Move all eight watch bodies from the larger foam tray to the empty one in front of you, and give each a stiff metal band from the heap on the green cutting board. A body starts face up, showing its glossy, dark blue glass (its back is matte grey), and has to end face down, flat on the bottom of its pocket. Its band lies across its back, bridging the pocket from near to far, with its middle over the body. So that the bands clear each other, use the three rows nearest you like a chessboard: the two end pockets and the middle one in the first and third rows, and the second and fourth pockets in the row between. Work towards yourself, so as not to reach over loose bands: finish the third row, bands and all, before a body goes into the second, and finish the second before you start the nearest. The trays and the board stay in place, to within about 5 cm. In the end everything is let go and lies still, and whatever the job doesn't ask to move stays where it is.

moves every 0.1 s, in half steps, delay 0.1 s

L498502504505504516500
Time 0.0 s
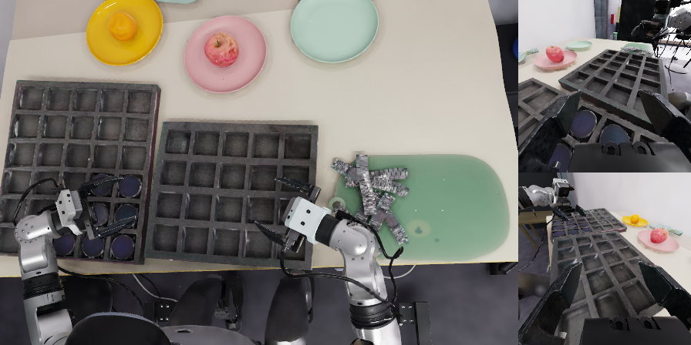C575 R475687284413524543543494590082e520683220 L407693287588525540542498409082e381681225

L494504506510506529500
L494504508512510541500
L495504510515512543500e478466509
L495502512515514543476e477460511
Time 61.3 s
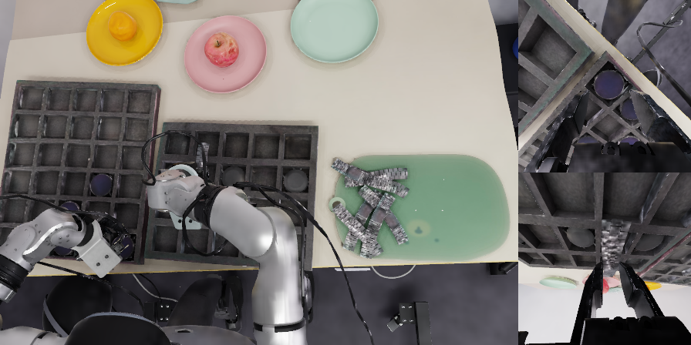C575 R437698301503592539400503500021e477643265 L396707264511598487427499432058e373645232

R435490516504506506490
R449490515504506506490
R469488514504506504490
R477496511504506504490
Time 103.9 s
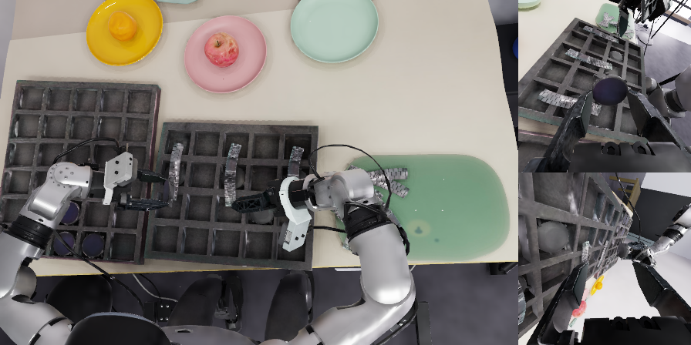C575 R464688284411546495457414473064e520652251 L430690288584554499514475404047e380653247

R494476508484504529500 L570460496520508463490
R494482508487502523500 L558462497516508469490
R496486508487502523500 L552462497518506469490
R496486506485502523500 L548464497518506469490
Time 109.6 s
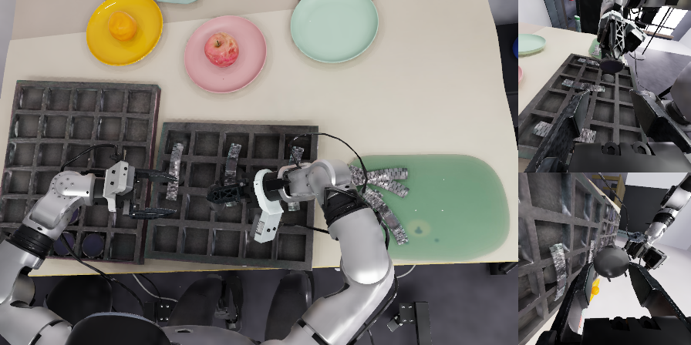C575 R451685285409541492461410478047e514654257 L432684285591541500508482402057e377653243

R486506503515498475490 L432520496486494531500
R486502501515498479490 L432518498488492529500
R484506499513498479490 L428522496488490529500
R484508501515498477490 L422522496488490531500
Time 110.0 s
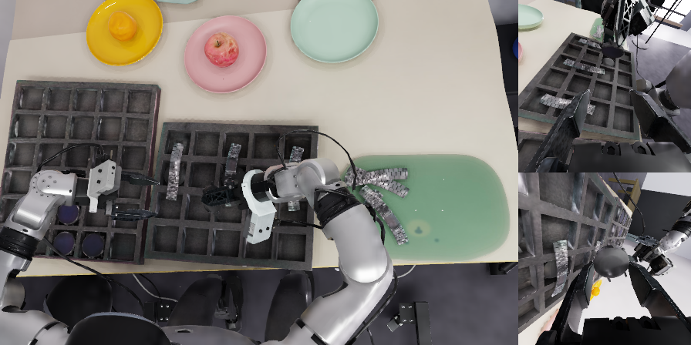C575 R450687285416554494450418471047e513652258 L423686284584554498513477404057e376649242

R484504503515498479490 L422520498488490531500
R482506501515496477490 L422520496488490529500
R480508501515496475490 L414524495488488531500
R480508501513496477490 L416520497490488531500
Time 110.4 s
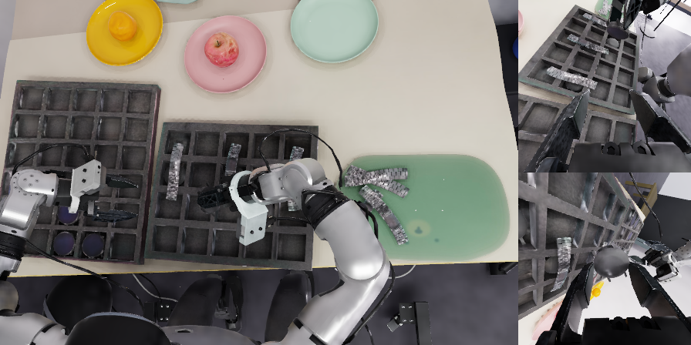C575 R447689285425566497440430462047e511650259 L410688284574567499521474406057e376647240

R482510501513496477490 L416522495490488531500
R482510501513496475490 L412522495488486533500
R482508501513496477490 L416520495490486531500
R484508503513496475490 L414520495490484533500
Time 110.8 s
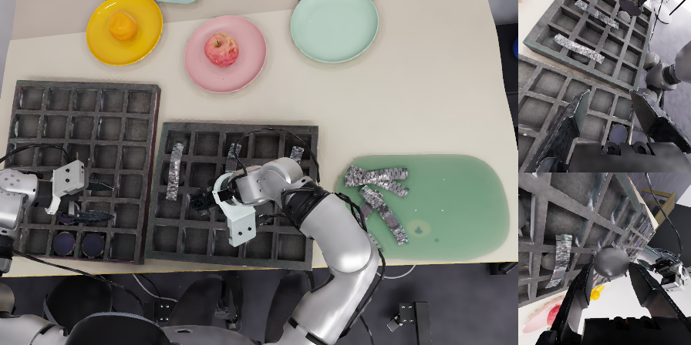C575 R444691285435576500432442455047e507648262 L397690284562578499531474408057e376646240

R484510503514494473490 L409524491490484535500
R484508503511494477490 L419520493490486531500
R486510505513496475490 L417520491490484533500
R486512505512496469490 L413522493490482537500
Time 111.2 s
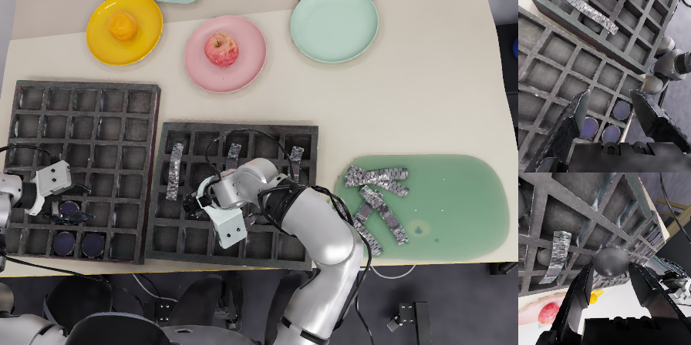C575 R440693284450586503426459447047e500646264 L383693283546589500543477413057e376646240

R488508505511496475490 L431520492492486531500
R492510506511496475490 L431520492492484533500
R494512508512496469490 L429522490492482537500
R492508504511496477490 L443518491494486528500
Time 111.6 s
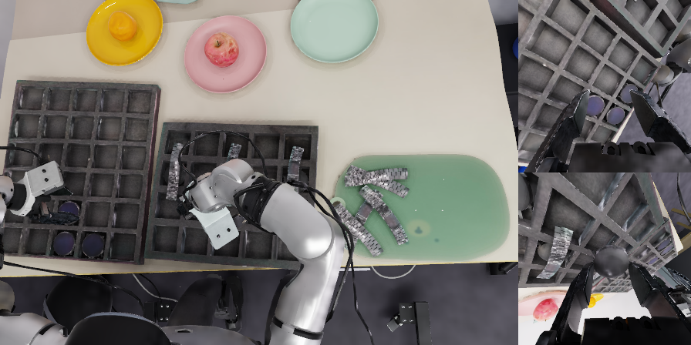C575 R438695284462592506424472441047e494644266 L374696283532595500552483416057e376645241

R496508508511496475490 L447518491494484530500
R501510510512494471490 L448518493496482536500
R499506510511496475490 L457514490496484530500
R505508510508496473490 L465514490496484532500
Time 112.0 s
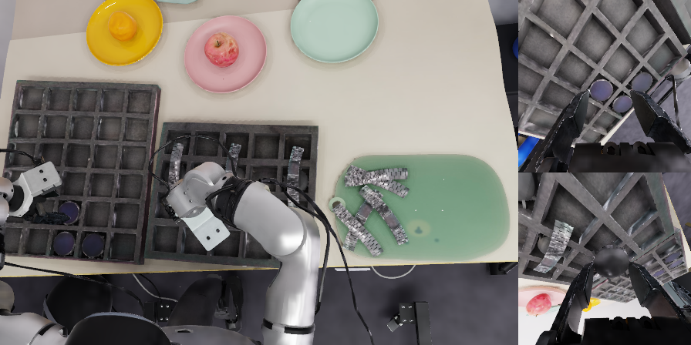C575 R436697284475596509424487436047e486642266 L368698282516599500560490421057e376645241

R507510510510496469490 L467514492496480536500
R504516508509496475490 L471522492496484530500
R509518510505500488490 L477526491495490518500
R509518514504504496490 L486526493496496508500
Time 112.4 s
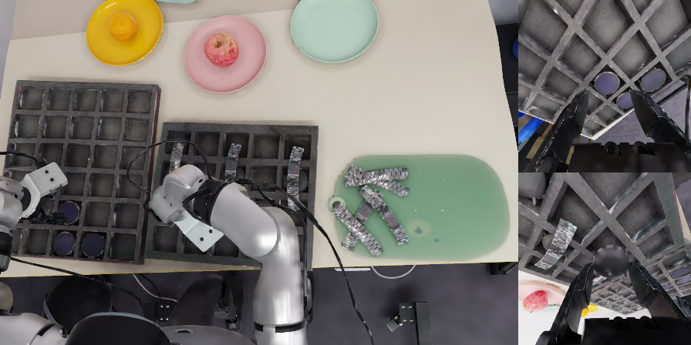C575 R436699284487598511425498433047e480642266 L366701282502600500566499425057e376645241

R507518510 L487524491496496506500
R503518510 L485522491498496504500
R503516510 L488522493
R504516508 L490522493
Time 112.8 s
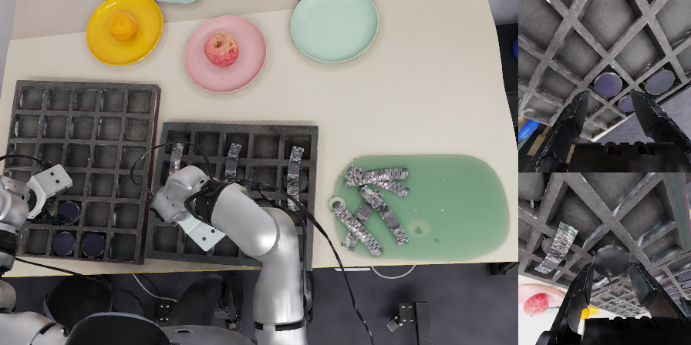C575 R436702284487599511425498434047e480643266 L365704282501600500567499426057e376646241

R505512510 L490516495
R504508508 L490510495
R504504508 L490504495
R502502508 L488504493498498504500
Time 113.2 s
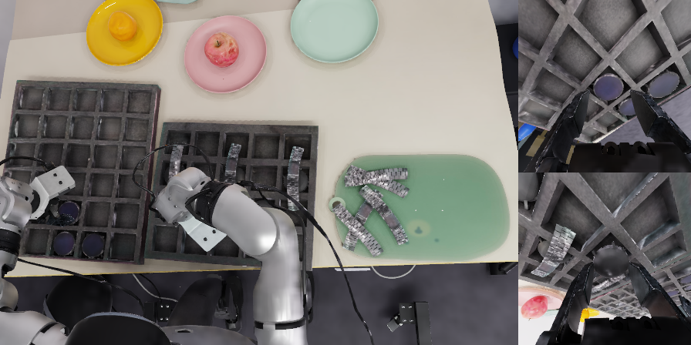C575 R437704284488599512425498434047e480644267 L365706282501600500567499426057e376647242

R504500506 L488504493498496504500
R504500506 L488504493498496504500
R504500508 L490502493
R504500508 L492502494
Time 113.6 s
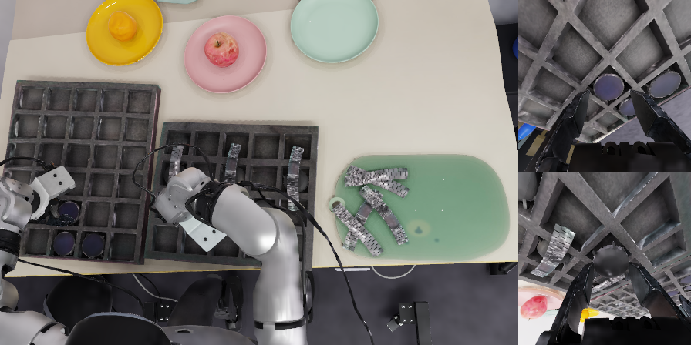C575 R436704284488599512425498434047e480645267 L365706282500600500567500426057e376647241

R502500506 L494500496
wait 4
R498504500
R498508500
R498516500
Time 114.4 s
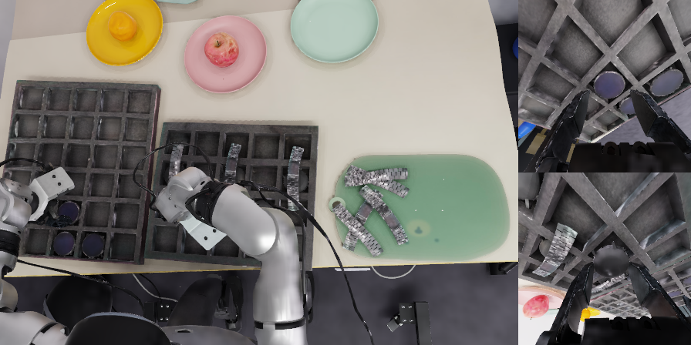C575 R437704285488598513425500434047e480645267 L364706281500600500568500426057e376647241

R498522500
R498516492
R499508484
R499506484
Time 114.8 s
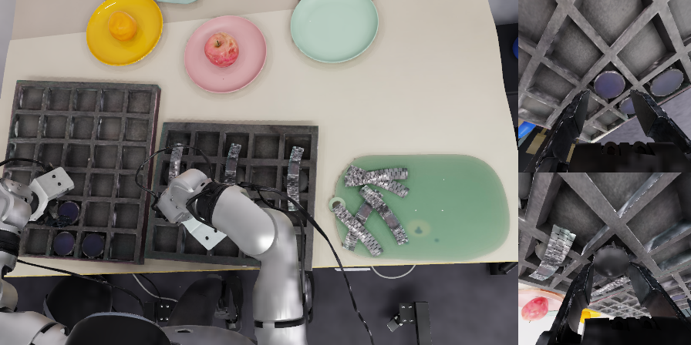C575 R437707285489598515424501435047e479646267 L364706281500600500568500426057e376647241

R499508488
R500512494
R500516496
R500512496500498500514
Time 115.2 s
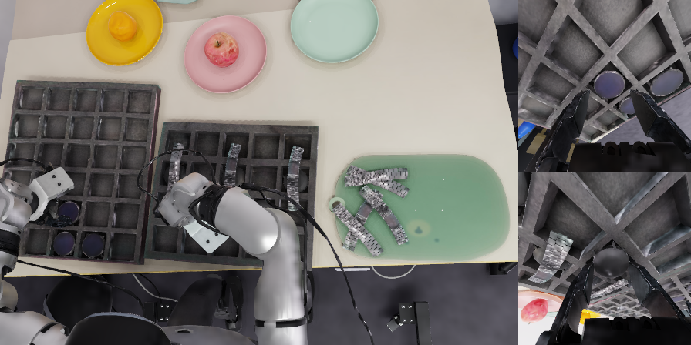C575 R437708284488598514424500435047e480647267 L364706281500600500568500426057e376647241

R498508494500498500509
R498504494498498500505
R500502494
R500502494
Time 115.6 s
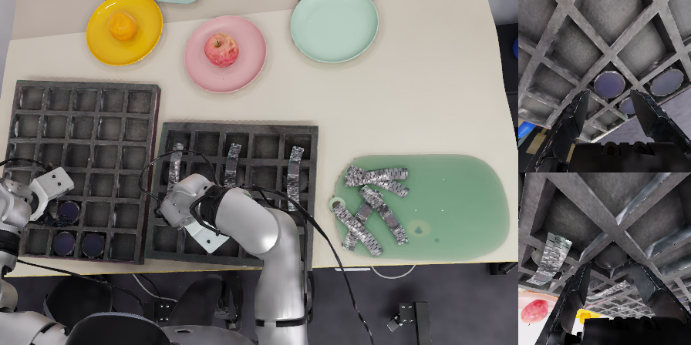C575 R437709284488598514424500435055e480647267 L364706281500600500568500426057e376647241

R500502494
R504480494
R510458495
R536454492496500498500
R557462487496500496500
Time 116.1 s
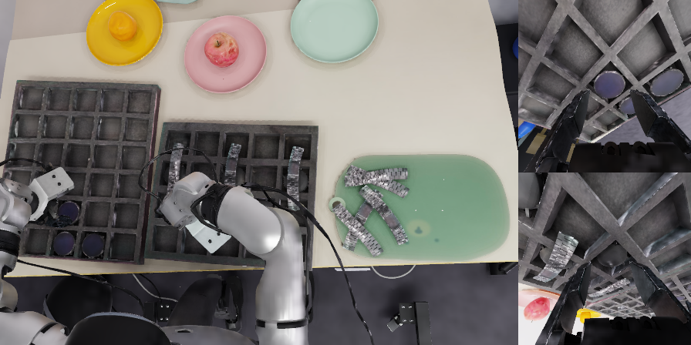C575 R440705284489598514424501435055e484645267 L364706281500600500568500426057e376647241

R569474486
R571478484496498496481
R571484484498496498481
R571488484496498498489
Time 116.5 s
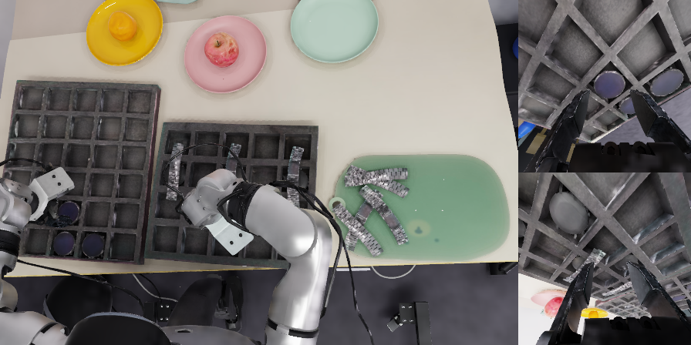C575 R454701283492599512423502437038e495641265 L364706281500600500568500426057e376647241

R573492486
R575492486498496498500
R573494488
R573496486498496498500
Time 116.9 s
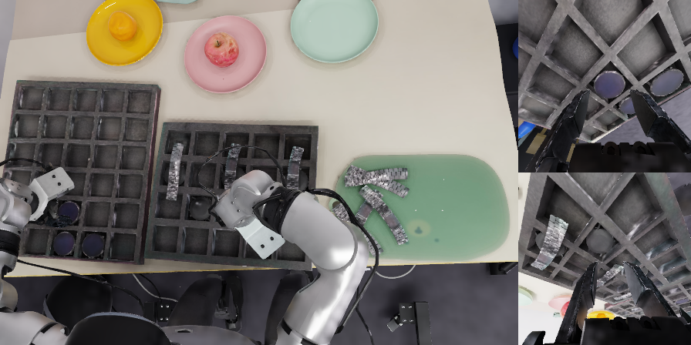C575 R468700281493599511423501437037e507640261 L364706281500600500568500426057e376647241

R575496488
R576496490500498498500e550512465
R576498490500496496500e546514463
R576496492
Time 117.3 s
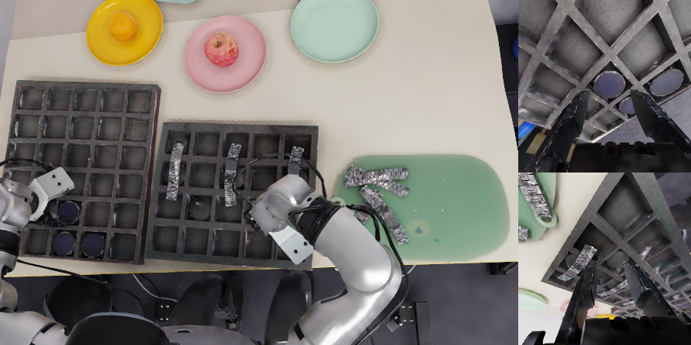C575 R482700278494599508422501437037e516641254 L364706281500600500568500426057e376647241

R576492496502496496500
R576496496
R580498495500498496500
R582498495
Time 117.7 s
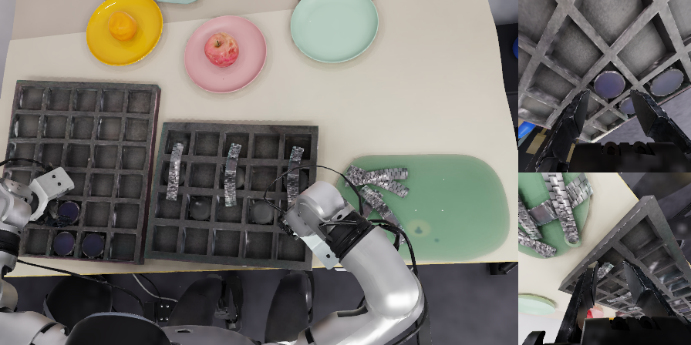C575 R495700276495600507423500436037e522642247 L364706281500600500568500426057e376647241

R580500497502498494500
R574502500502498494500
R566502502502498494500
R556502501e508480473
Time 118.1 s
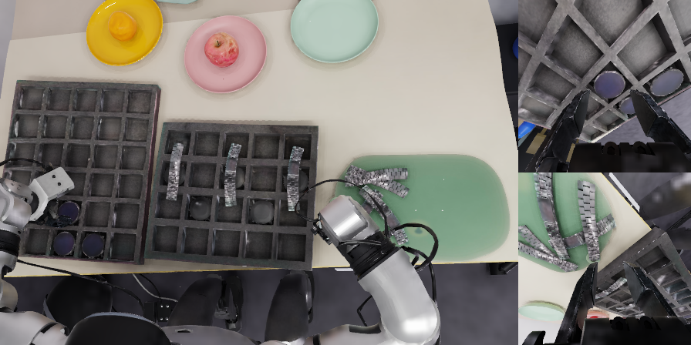C575 R508700275497600506423501436037e526642241 L364706281500600500568500426057e376647241

R538504498e505482482
R528514494
R522524491496500496500
R520522497
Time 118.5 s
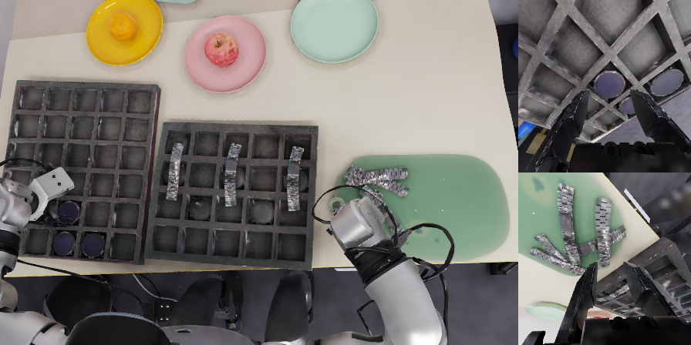C575 R513702275498600506424502435037e527640238 L364706281500600500568500426057e376647241

R518518497
R516516499
R516516499
R518514499500502496500
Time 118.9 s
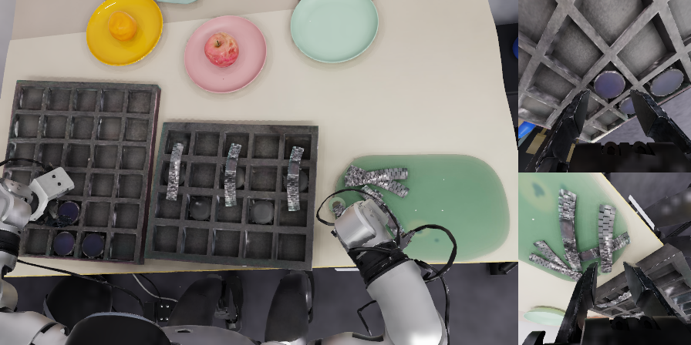C575 R515705274499600505424502435037e527640238 L364706281500600500568500426057e376647241

R518512499e498492500
R514508499e498490502
R510508495
R508508492
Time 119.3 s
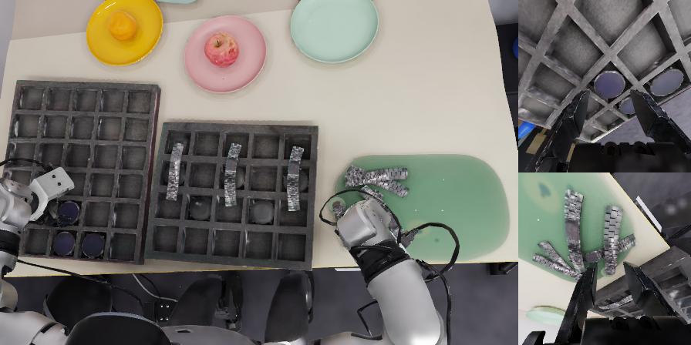C575 R516706275500600505425503434037e527640238 L364706281500600500568500426057e376647241

R506502498
R506500500
R504500500
hold
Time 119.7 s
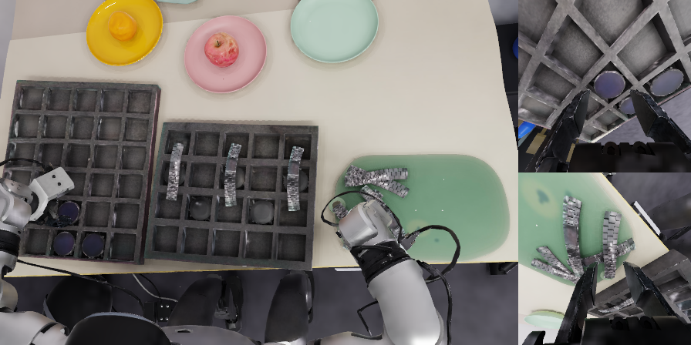C575 R516706274500600505424503435037e527640238 L364706281500600500568500426057e376647241

hold
hold
hold
R500518500
R498536500
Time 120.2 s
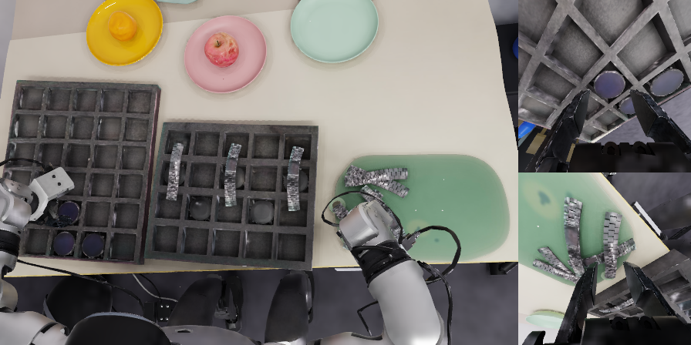C575 R517707274501600505424504435037e527640238 L364706281500600500568500426057e376647241

R496540500
R496530500
R498520500
R498516500
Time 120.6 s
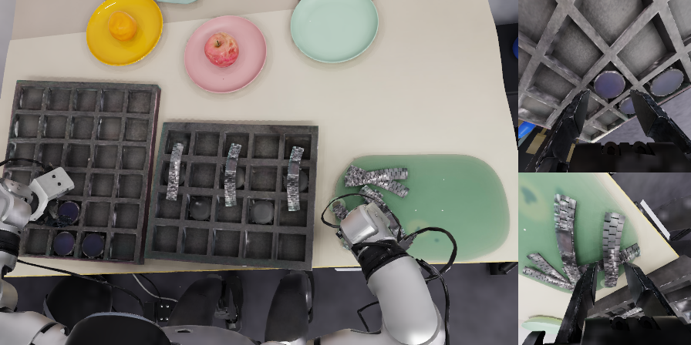C575 R517712274501600505424504435037e527642239 L364706281500600500568500426057e376647241

R496510500
R498506498
R498506498500498498472e496492506
R498506498498498498472e494492506
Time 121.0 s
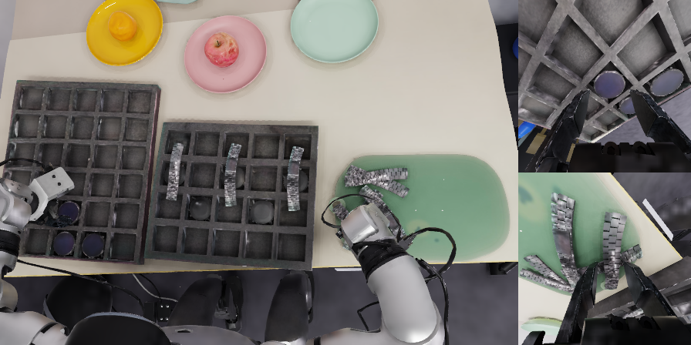C575 R517713275502600507424506436025e527642240 L364706281500600500568500426057e376647241

R496506492496498500484
R500506492496500500489
R500506494498500500489
R500506494498500500489
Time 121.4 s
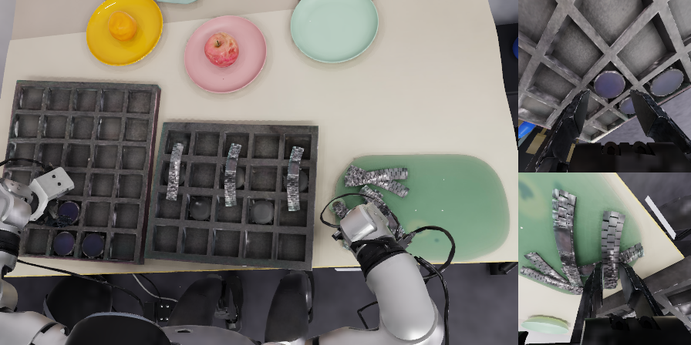C575 R516713275501600507424505435021e526641240 L364706281500600500568500426057e376647241

R500484494
R500464494
R478444499498512500490
R458436508498526502490
R432446510498530504490
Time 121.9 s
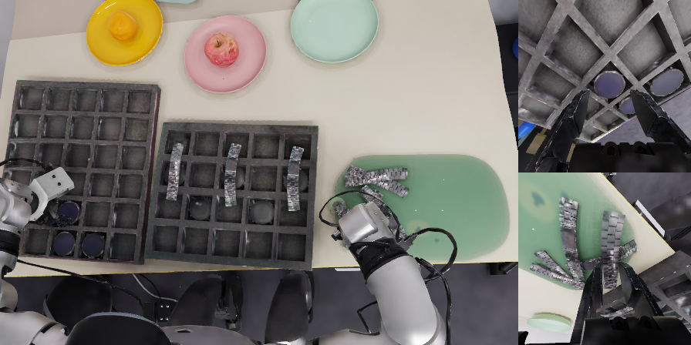C575 R514706275502600505420505440021e526639241 L364706281500600500568500426057e376647241

R420458509498528506490
R416466509498522506490
R414470511498520506490
R414474511498520506490
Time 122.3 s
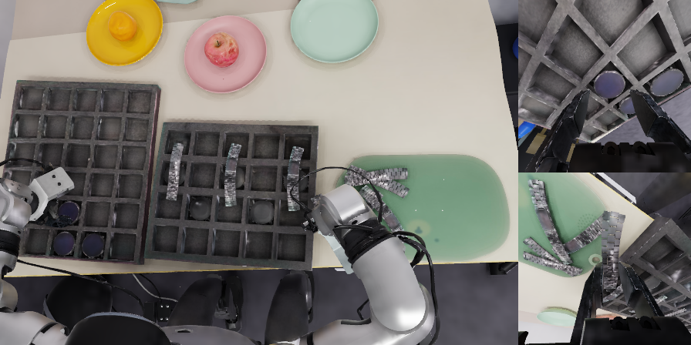C575 R501701276502600504413503452021e522637247 L364706281500600500568500426057e376647241

R416480509498520506490
R417482513500520504490
R415484513500520504490
R417484513500520504490
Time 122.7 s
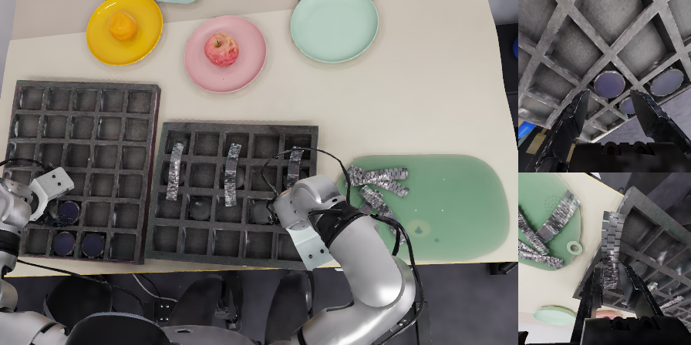C575 R487699277501600502408502460021e515636253 L364706281500600500568500426057e376647241

R419484515500520504490
R417484517500520502490
R419484517502520502490
R419484517502520504490
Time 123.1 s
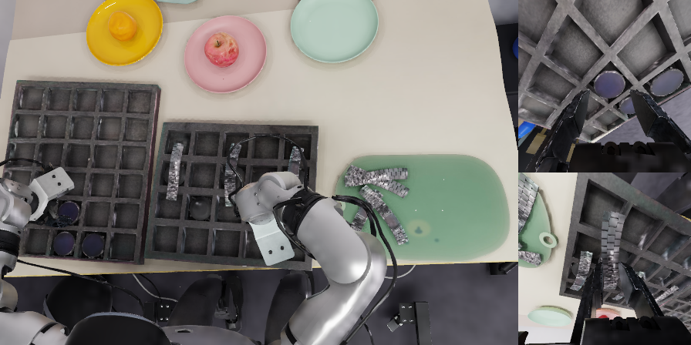C575 R472698279501600500405501469021e506635259 L364706281500600500568500426057e376647241

R417486519502522504490
R417486519502520504490
R417486521504522504490e443510521
R415484521504522504490e441514517
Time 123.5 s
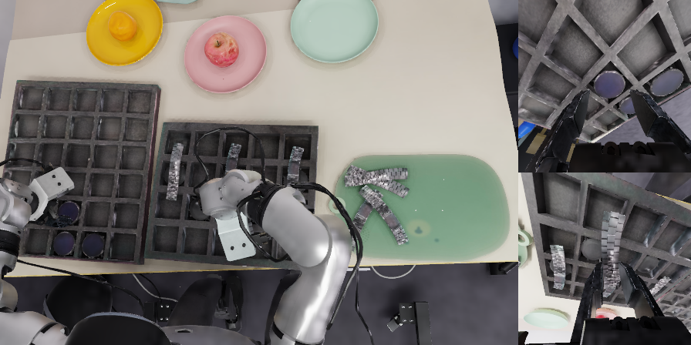C575 R459698280502600500402502479021e495636264 L364706281500600500568500426057e376647241

R413486519502522506490
R419488519502524506490
R433492518502524504490
R443492517502522504490
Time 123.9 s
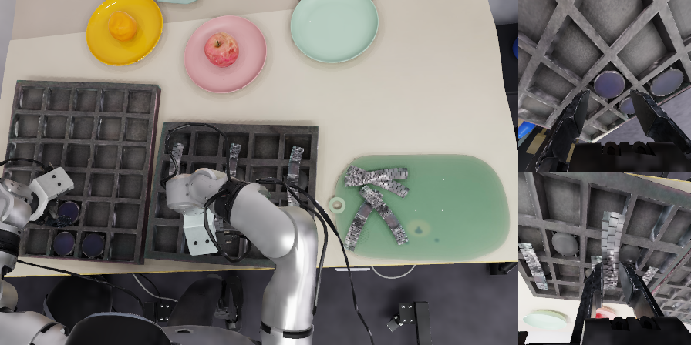C575 R445699282501600499400501490021e485639266 L364706281500600500568500426057e376647241

R453492515502520504490
R465490516502516504490
R475496509502512504490
R484502509502510504490
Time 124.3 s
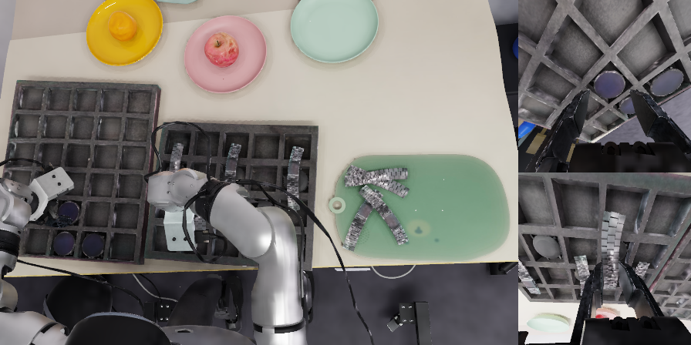C575 R439700283500600499400500499021e479641266 L364706281500600500568500426057e376647241

R488504507502510504490
R488504509502508502490
R490504509504508502490
R490506509504506502490
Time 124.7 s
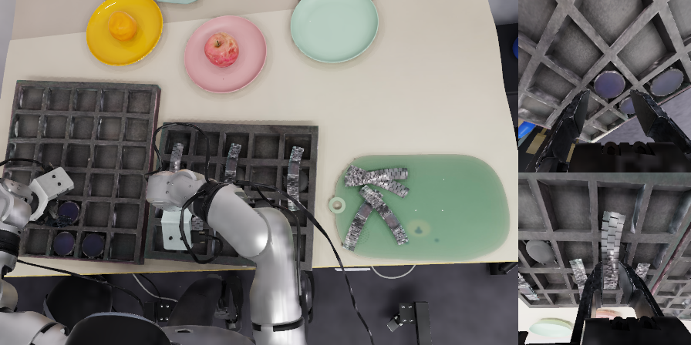C575 R438703283500600498400500504021e478643266 L364706281500600500568500426057e376647241

R494502508504506502490
R494496506
R497492510
R496490508
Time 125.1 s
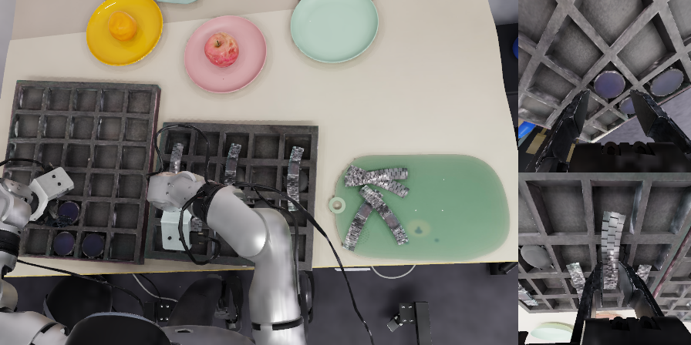C575 R438704283499600498400499507021e478644266 L364706281500600500568500426057e376647241

R496490508
R496490508
R498490508
R498492506
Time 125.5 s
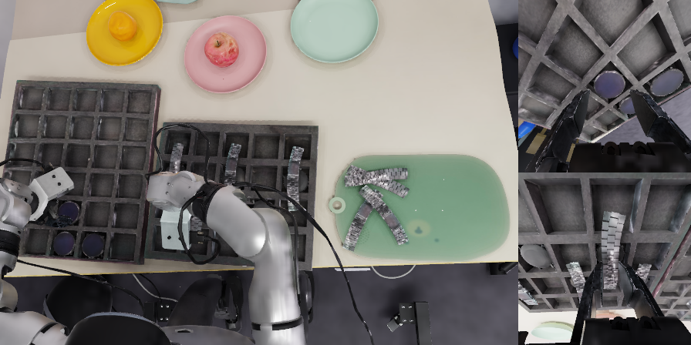C575 R438704284499600499400499507021e478644266 L364706281500600500568500426057e376647241

R498496502
hold
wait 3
R500512502
R500524504502500498490
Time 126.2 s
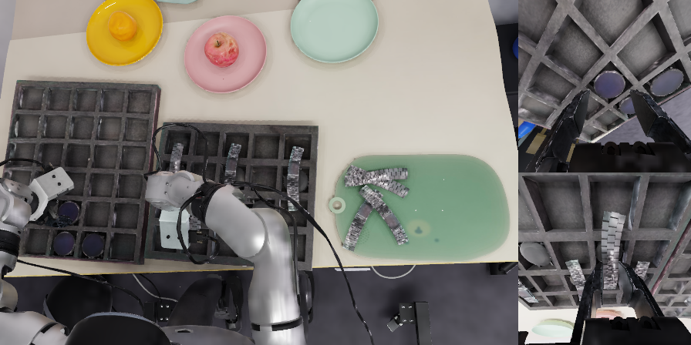C575 R437703284499600500400499507021e477644266 L364706281500600500568500426057e376647241

R500528504
R502526502
R502518502
R502514500
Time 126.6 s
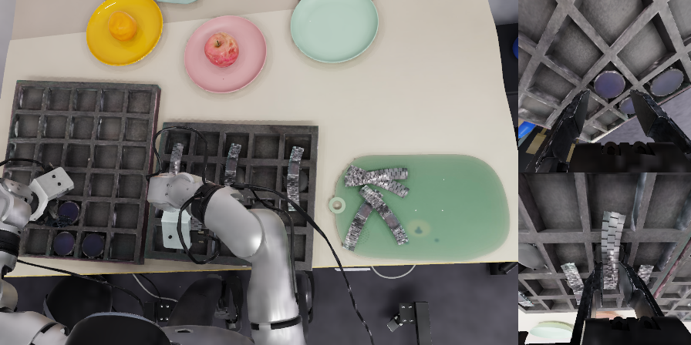C575 R437707285499600501400499506021e476645266 L364706281500600500568500426057e376647241

R502510498
R502508498
R502506498498500500516
R502506496498500500516
